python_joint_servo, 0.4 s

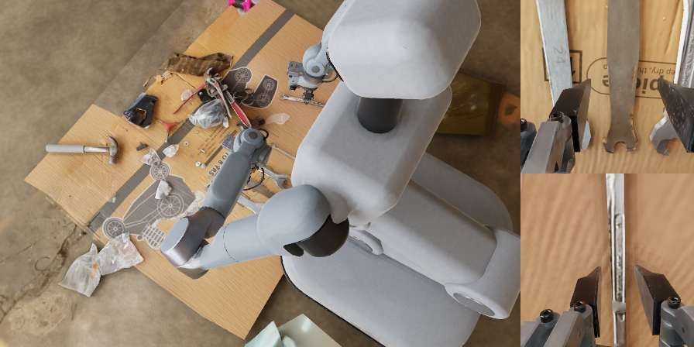R joints -7 33 -94 91 98 -22 25, 238 -348 15, 1 -4 -100, 33 -94 4, 27. L joints 22 -61 65 -98 -126 8 -73, 252 52 78, 1 5 -100, 1 -100 -5, 50. Camera 16 368 1450, 15 -24 -96, -85 -53 0
right.servo_j([-0.122, 0.569, -1.646, 1.590, 1.710, -0.379, 0.428])
right.gripper.move(0.027)
left.servo_j([0.391, -1.059, 1.140, -1.709, -2.199, 0.140, -1.266])
left.gripper.move(0.050)

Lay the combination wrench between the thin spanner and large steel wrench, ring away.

right.servo_j([-0.125, 0.593, -1.665, 1.561, 1.716, -0.361, 0.417])
right.gripper.move(0.026)
